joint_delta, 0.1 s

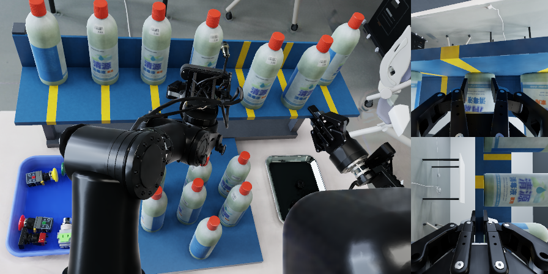R joints 41 -58 23 92 -10 -7 26, 520 -246 324, 92 40 0, 0 0 100, 14. L joints -128 1 43 -81 11 12 25, 565 40 354, 85 -16 -51, 18 98 -1, 42. Camera -7 193 994, 54 -20 -82, -10 -98 17

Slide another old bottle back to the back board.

R500500500500500500500486 L509496503522503489493499
